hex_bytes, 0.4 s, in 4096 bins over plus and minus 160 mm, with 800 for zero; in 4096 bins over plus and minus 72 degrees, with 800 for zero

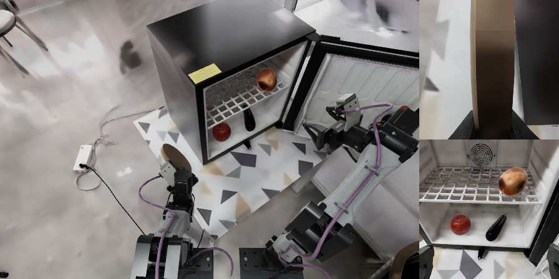R 293 560 414, -56 30 77, 81 1 58, 90. L -129 871 396, -16 53 83, 72 -51 47, 20. Camera 962, -2 85 53, 100 2 0

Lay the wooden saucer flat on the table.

80080080080080080000092D8816087EB684463FFF
